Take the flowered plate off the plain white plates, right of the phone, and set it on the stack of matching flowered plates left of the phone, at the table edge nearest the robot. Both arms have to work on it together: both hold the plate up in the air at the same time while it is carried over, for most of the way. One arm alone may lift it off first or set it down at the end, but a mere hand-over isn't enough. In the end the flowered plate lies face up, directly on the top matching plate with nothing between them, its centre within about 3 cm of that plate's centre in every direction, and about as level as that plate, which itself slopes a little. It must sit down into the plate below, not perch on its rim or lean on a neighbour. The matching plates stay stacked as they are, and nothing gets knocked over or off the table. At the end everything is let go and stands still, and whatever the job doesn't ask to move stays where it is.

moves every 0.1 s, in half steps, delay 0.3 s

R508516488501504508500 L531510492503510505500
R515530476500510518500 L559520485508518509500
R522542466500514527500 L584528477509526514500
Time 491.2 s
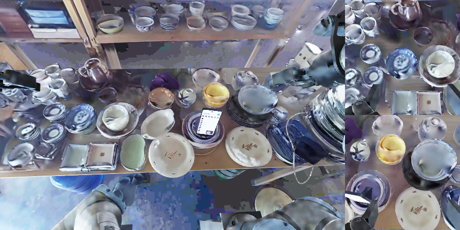C558 R581587330497589546600501505088 L403585321497587549600501504087

R522540466500514527500 L582528479509526514500
R526548461501516530500 L598534477511532515500
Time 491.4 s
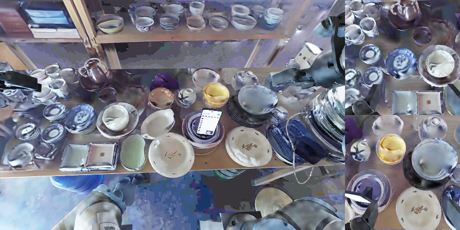C558 R582589328494589546600506503088 L407587320498586550600504499087

R528552458499516531500 L612538473514534517500
R533562450500520537488 L632546467516542522500
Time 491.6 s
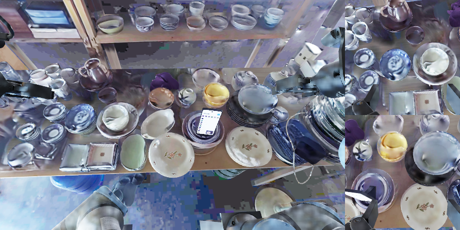C558 R584593325488588546599515498088 L415589318498585553599508491087

R535566445500522540488 L644548464517544526500
R539572441501524544477 L652552460517548526500
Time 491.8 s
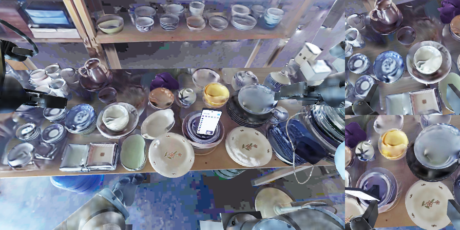C558 R586596323484587547597522494088 L421592316499583556598512484087

R537570442501524544488 L653552459519548524500
R539570444501524544477 L653552459517548523500
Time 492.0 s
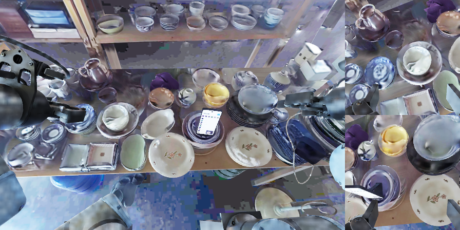C558 R589602318477585548594533488082 L433596314501580560594520472087

R539572444500524543488 L653554459517548523500
R539572444500522543477 L652554460516548524489
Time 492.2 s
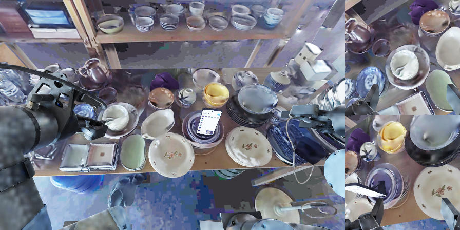C558 R593610311467579551585548480064 L450602309505576565585531457087

R539572444500522543488 L652556460517548526489
R539572444500522545477 L655554460517548526478
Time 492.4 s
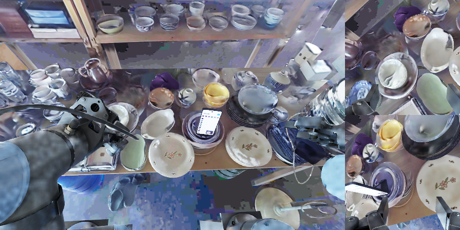C558 R595614308462576553579557476058 L461605306508574567578538449087

R539572444500524545488 L653556459519546524488
R535564448500522540489 L653556459517548523477
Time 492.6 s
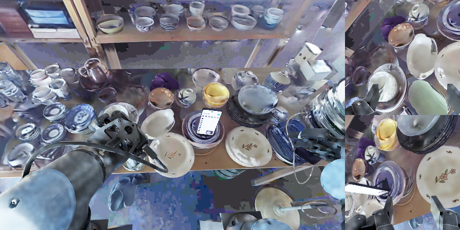C558 R599621303456570556569566471046 L474610303513571570566546441082

R530556454499518534500 L653556459517548526487
R526548461501514530500 L652556460517548526477
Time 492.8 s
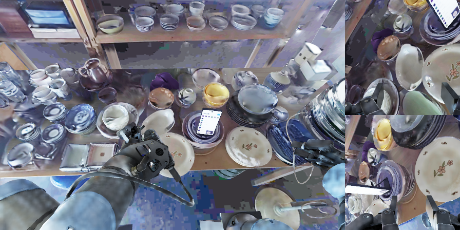C558 R603629296450562560553577465029 L491616298519567572549556434065

R525544466500514527500 L653556461517546526488
R522540469500514524500 L648562467517546523477
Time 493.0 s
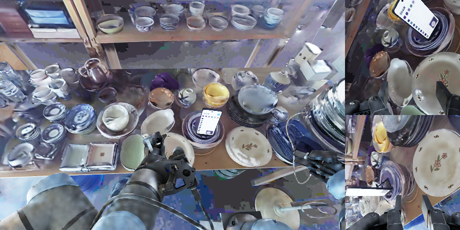C558 R605633293448557563544581463029 L502620296523565572539562431059

R521540467500514524500 L646564473517544523487
R513526479500508516500 L636572481516542522478
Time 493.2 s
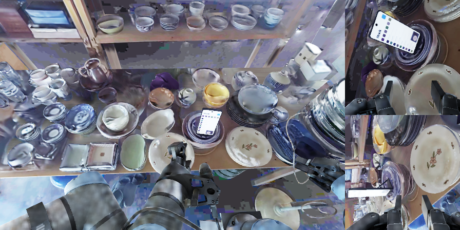C558 R608638289445551566533586461029 L519626291530563571519569431043

R505512491499504507500 L632576488514540520488
L619584501513536519489
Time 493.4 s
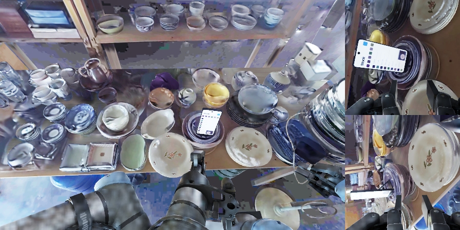C558 R610641286444547568525588460029 L532632289536562570504574433030

L611588510511534518500
L598594522511528515500
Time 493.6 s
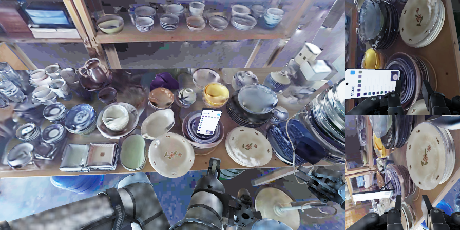C558 R611643285444546569521589459029 L544638287540561568491577436020

L591596527509526514500
L577590530509522511500
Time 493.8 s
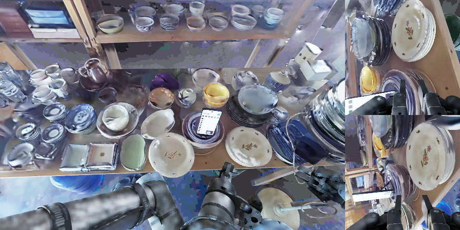C558 R611643285444546569521589459029 L554646288544561566480578441019

L568582528506520511500
L550560522506514508500
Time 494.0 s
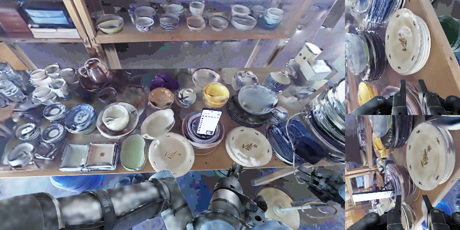C558 R611643285444546569521589459029 L562655290547561564472579446019

L536544516503510505500
L517520507503506503500
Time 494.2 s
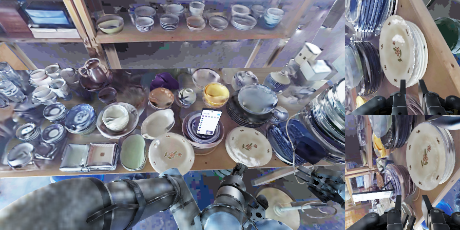C558 R611643285444546569521589459029 L567661292548561563467579449019

L509508502
L502500501
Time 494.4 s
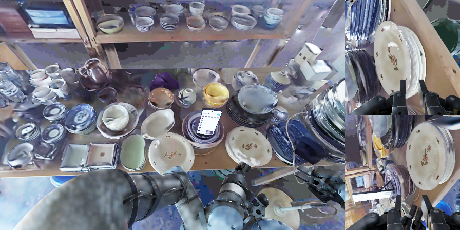C558 R611643285444546569521589459029 L572666294550561562463579451019

hold
hold
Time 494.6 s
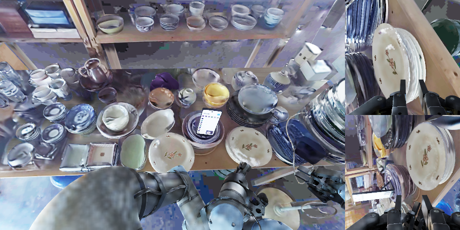C558 R611643285444546569521589459029 L573668295550561561461579453019

L509510511
L517518523
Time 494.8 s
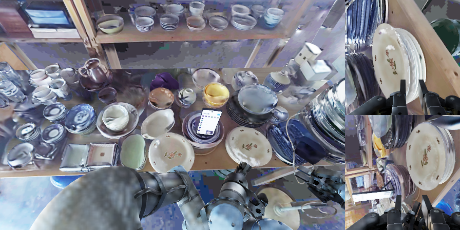C558 R611643285444546569521589459029 L573668295550561561461579453019

L524528534
L524528537
L522526533
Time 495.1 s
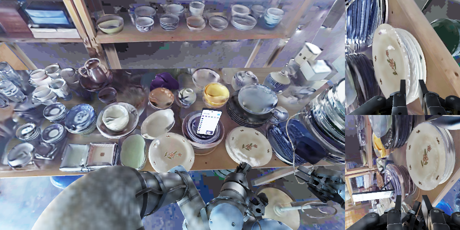C558 R611643285444546569521589459029 L574669296550561561461579453019

L522520530498500499500
L520516526
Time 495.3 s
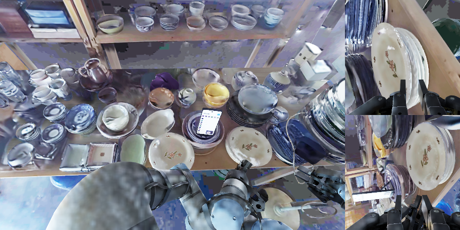C558 R611643285444546569521589459029 L576672299550561561461579453019

L520516526
L511512515
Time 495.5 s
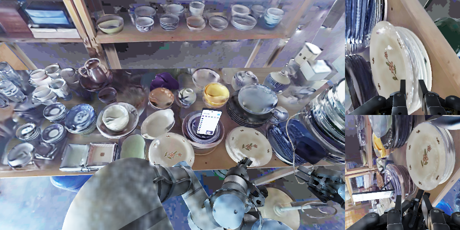C558 R611643285444546569521589459029 L578673302550561561461579453019

L505506507
L499502502500500500481
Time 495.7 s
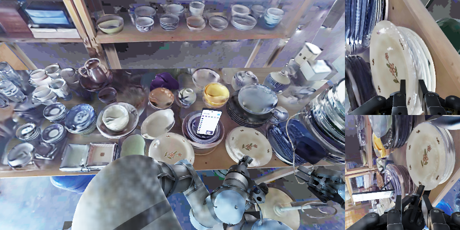C558 R611643285444546569521589459029 L580674304551561561462579453019

L499500502500500500481
L499500502500500500481
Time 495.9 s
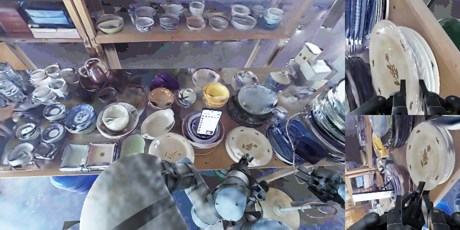C558 R611643285444546569521589459029 L581675305551561561462579453018

L500502500499500502491
L500502500499500502491
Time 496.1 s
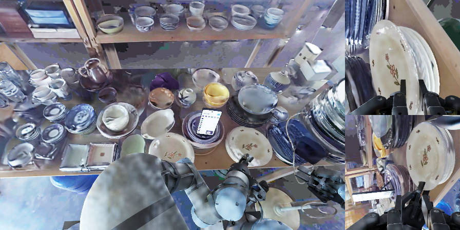C558 R611643285444546569521589459029 L581675305551561561462580453009

L500502500499500502491
hold
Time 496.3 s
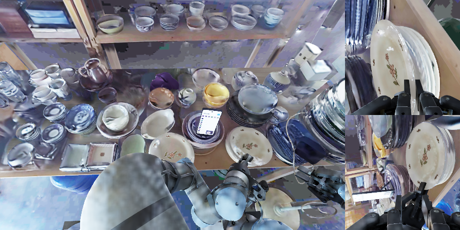C558 R611643285444546569521589459029 L581675305551561561462580453009

hold
L497488497501500498491
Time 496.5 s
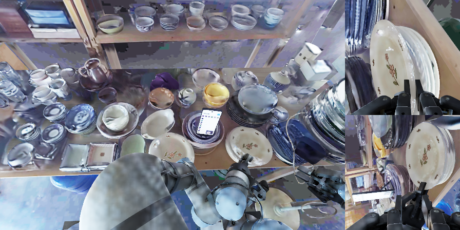C558 R611643285444546569521589459029 L581675305551561561462579452009

L495476493503500497491
L493464486507502495491
L496464480507504495492
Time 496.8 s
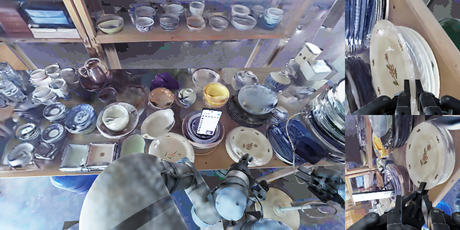C558 R611643285444546569521589459029 L581675305551561561462579452009

L492472467508506494493
L489478458507506492493
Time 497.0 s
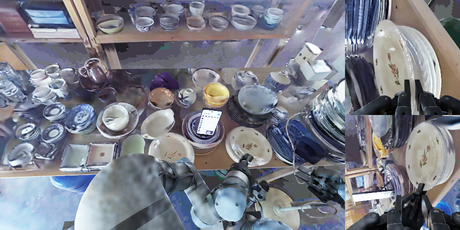C558 R611643285444546569521589459029 L580672305552560562463580454007

L487464454506508490493
L489442461506506487493
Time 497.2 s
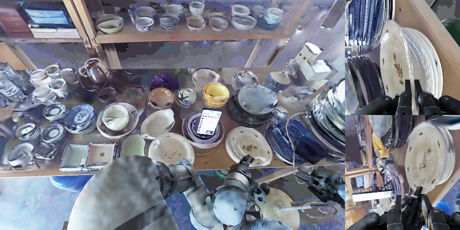C558 R611643285444546569521589459029 L580669302553557562463582456006

L495414475506504484493
L498404487505502486493
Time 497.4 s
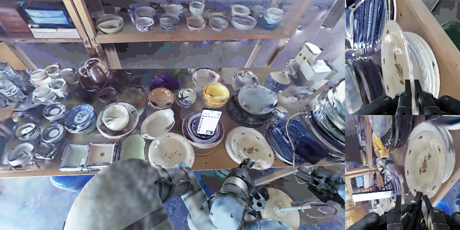C558 R611643285444546569521589459029 L578668298556555562464584458006

L500416497503500487493
L498438499502500491493
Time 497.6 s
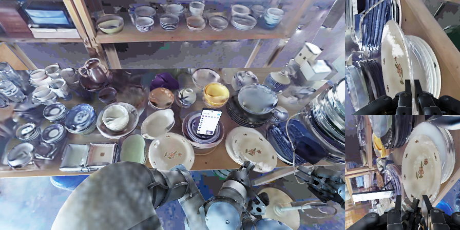C558 R611643285444546569521589459029 L578663296559552562467585460006

L498470499
L498482499
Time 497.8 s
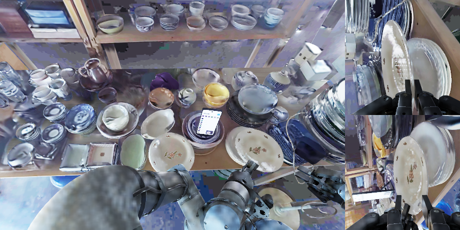C558 R611643285444546569521589459029 L578652295562548562471588462006

hold
hold
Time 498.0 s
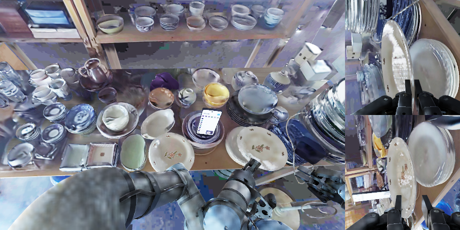C558 R611643285444546569521589459029 L578649295563546563473588462006

hold
hold
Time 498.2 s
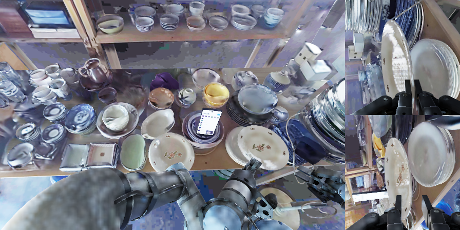C558 R611643285444546569521589459029 L578649295563546563473588462006

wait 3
R489510512
R479520524502500501500
R468528536
R467528540
R470524537500500500493
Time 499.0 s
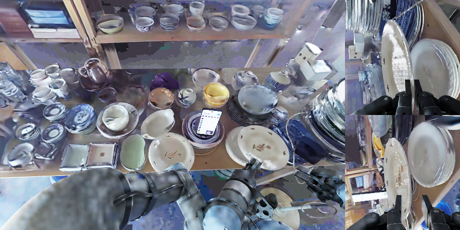C558 R609645287444546569522589459029 L578649295563546563473588462006

R474522533500500500493
R484512518500500500493
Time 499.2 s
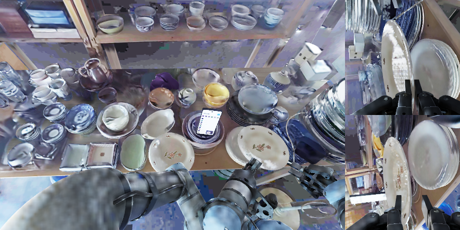C558 R607646289444545570521589460029 L578649295563546563473588462006

R492506509
R500500500500500500479
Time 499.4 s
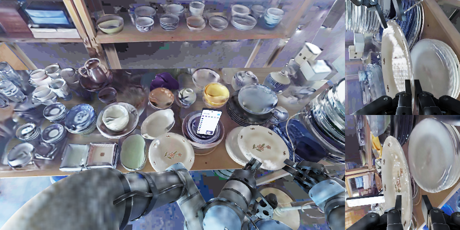C558 R604649293444545570522589460022 L578649295563546563473588462006

R500500500500500500479
R500500500500500500480
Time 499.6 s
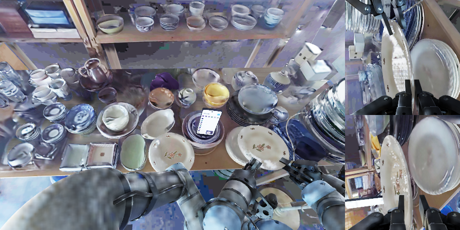C558 R603650294444545570521589460021 L578649295563546563473588462006

R500500500500500500494
R500500500500500500494
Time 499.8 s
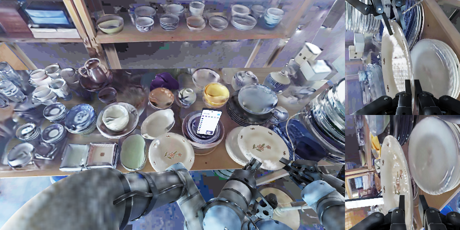C558 R603650294444545570521589460007 L578649295563546563473588462007

R500500500500500500494
hold
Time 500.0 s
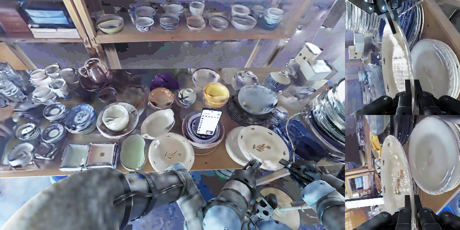C558 R603650294444545570521589460007 L578649295563546563473588462006

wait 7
R494486500502496501494 L493488499500496500493
R489474501 L487474497500494500493
R475446502502488501494 L475446492500488500493
R469430502503486500494 L468430491503486500493
R456406504504480498494 L458406487503482500493
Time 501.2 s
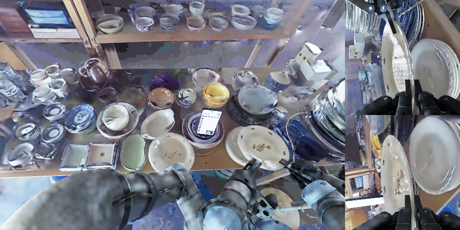C558 R602648294443544569522589460007 L577647294562546564474588462006

R449398503503480500494 L452398485504480501493
R435392507503474500494 L438392483503474500493
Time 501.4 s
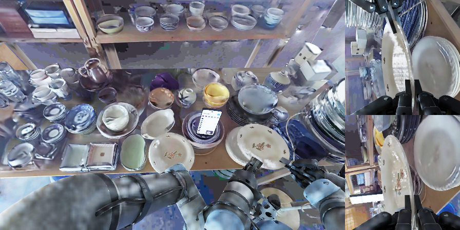C558 R599642294440544566523589462007 L574641294559546567475589461006

R428398506503472500494 L432398483504474498493
R411414510504470498494 L417414486504470498493
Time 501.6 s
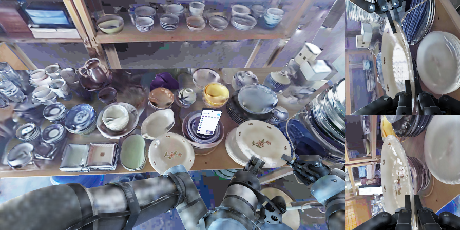C558 R595633295436543563526590464007 L570632293555545571477589460006

R400428511504470498494 L407430485503470500493
R386452515503468500494 L394454487503466500493
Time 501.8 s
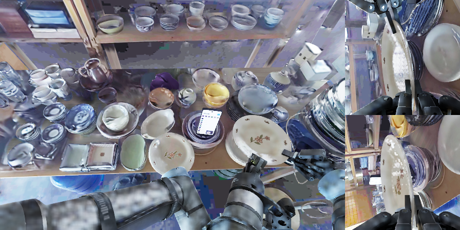C558 R589623296431543558528590467007 L564623291548544576481590460006

R381468515501466498494 L391468487501468498493
R376486517501466498494 L389488490503468497493
